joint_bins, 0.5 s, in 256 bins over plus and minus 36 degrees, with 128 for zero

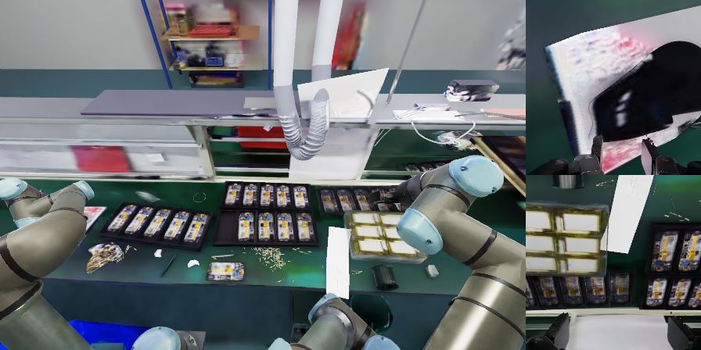R joints 45 -127 111 -95 -69 -41, 376 -358 419, 47 3 -88, -2 100 3, 87. L joints 134 -57 83 -139 -90 64, 465 939 146, 27 27 -93, 28 90 34, 38. Camera -62 -2 990, 69 4 -72, 4 -100 -1

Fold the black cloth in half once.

128 128 128 128 128 128 255 132 138 134 102 104 122 108
